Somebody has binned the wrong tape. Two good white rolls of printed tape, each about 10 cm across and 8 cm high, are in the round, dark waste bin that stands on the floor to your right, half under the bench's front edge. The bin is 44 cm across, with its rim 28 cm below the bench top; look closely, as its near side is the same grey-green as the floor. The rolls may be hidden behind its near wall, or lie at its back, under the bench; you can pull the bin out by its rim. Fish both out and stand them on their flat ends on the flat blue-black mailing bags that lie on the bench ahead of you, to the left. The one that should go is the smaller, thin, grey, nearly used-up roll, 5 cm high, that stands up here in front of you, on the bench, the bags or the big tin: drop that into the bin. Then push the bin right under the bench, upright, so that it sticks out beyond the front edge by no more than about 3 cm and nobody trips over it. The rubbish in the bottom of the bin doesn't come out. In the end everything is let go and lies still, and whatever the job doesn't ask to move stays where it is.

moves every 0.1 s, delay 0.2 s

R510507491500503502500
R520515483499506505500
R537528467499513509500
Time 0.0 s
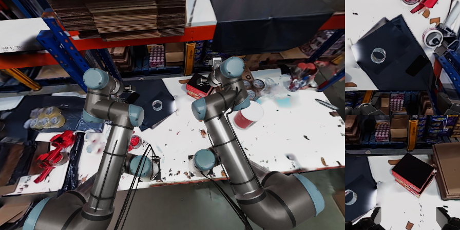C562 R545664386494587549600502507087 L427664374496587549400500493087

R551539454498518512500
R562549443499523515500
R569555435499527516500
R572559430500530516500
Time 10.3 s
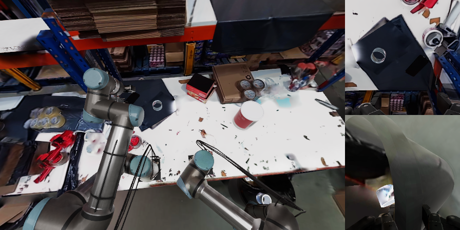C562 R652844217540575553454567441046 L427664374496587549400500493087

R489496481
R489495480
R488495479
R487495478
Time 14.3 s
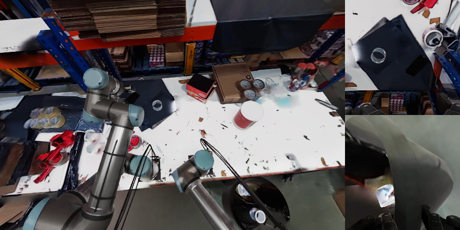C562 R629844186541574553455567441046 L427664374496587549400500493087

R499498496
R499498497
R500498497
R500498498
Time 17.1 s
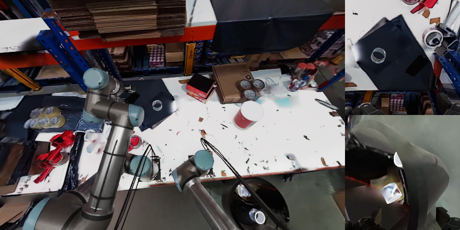C562 R626827183536577552442562447087 L427664374496587549400500493087

R548515575507522534500
R550533580507522534500
R550550581505522533500
R547564582505522532500
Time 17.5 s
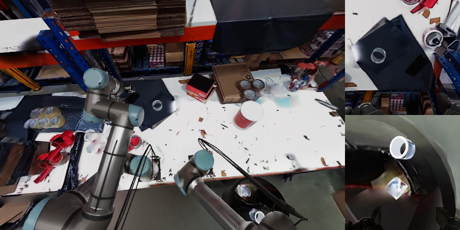C562 R635825197524582552421548460087 L427664374496587549400500493087

R545573581503521529500
R543579578502521527500
R539584574501519524500
R535587571500518522500
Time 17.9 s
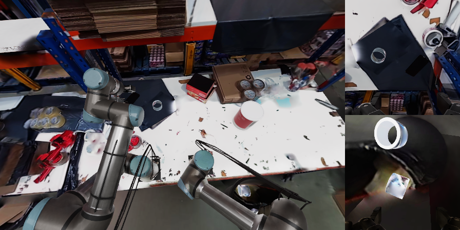C562 R646839217510585552406525478087 L427664374496587549400500493087

R527584561499514518500
R520580552499510514500
R512567538499506509500
R506555528499504506500
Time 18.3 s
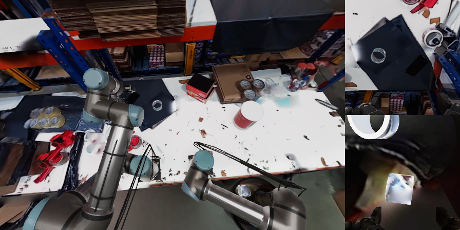C562 R655858234502586551401507492087 L427664374496587549400500493087

R503538517500502503500
R501524510
R500514505
R500507503
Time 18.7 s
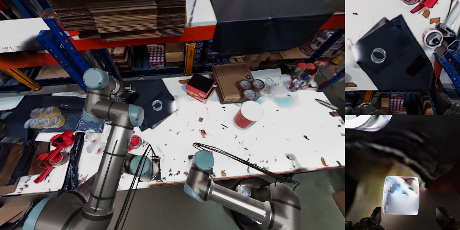C562 R657873242499586550400501497087 L427664374496587549400500493087

R500504502
R500502501
hold
hold
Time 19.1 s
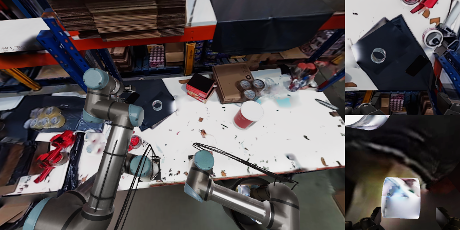C562 R657875242499586551400500497087 L427664374496587549400500493087

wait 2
R505506503499501501500
R510512506499502501500
R511519509
R510524512499502502500
R507526513
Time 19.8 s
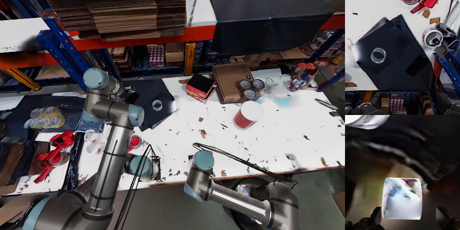C562 R658876243499586550400500497087 L427664374496587549400500493087

R504526514
R502525514
R501525513
R501523512
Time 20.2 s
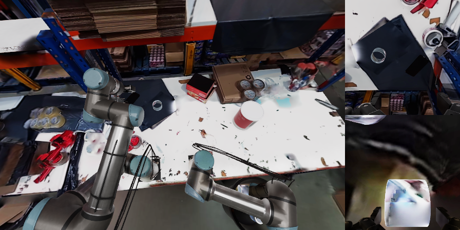C562 R660882246498587550400499499087 L427664374496587549400500493087

R500521512
R500515509
R500510506
R500505503
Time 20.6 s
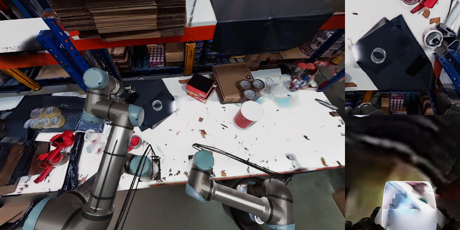C562 R660887249498587550400499499087 L427664374496587549400500493087

R500503501
hold
hold
hold
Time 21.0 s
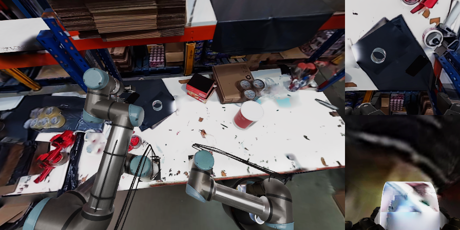C562 R660889250498587550400499499087 L427664374496587549400500493087

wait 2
R500499500500500500468
R500499500500500500468
R500499500500500500468
hold
R500491498500500500476
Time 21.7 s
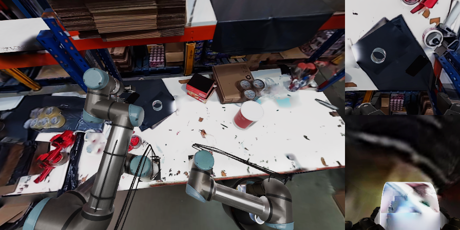C562 R660889250498587550400499499083 L427664374496587549400500493087

R500483497500500500476
R500470493500500500476
R501459490
R498442485502501501490
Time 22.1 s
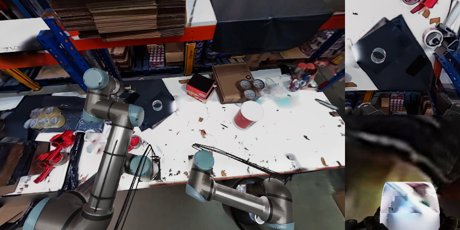C562 R659888250498587550400498499079 L427664374496587549400500493087

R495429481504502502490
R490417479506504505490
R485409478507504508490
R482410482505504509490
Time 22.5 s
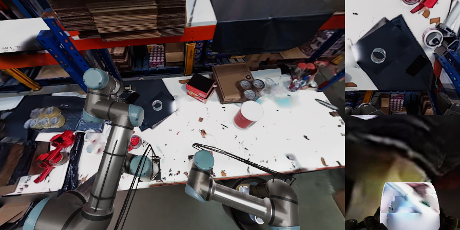C562 R659875247498586551400497500079 L427664374496587549400500493087

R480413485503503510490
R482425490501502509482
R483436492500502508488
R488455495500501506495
